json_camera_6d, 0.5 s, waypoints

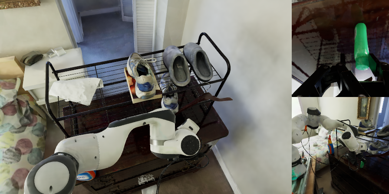R 148 190 982, -1 7 100, -100 6 -2, 44. Camera 997, 1 -59 -81
{"arm": {"position": [0.148, 0.190, 0.982], "rotation": [0.064, 0.995, -0.071, -0.998, 0.063, -0.017], "gripper": 0.044}}

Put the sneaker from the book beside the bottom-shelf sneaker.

{"arm": {"position": [0.090, 0.085, 0.784], "rotation": [0.096, 0.986, 0.140, -0.983, 0.116, -0.144], "gripper": 0.044}}
